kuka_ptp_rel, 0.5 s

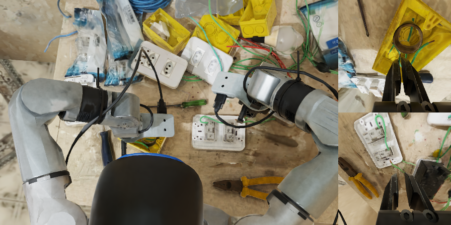R joints -102 -58 109 -2 65 52 35, 280 -170 92, -1 0 -100, 94 -34 -1, 12. L joints -99 41 -106 -19 -93 62 15, 230 83 41, 15 3 -99, -98 -12 -15, 2. Camera 17 -15 883, 30 2 -95, 7 -100 0

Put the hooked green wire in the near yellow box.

R: GRIP(10.6)
L: PTP_REL {A1 0.00, A2 0.38, A3 -0.02, A4 0.06, A5 0.53, A6 -0.25, A7 -0.62}
L: GRIP(17.3)
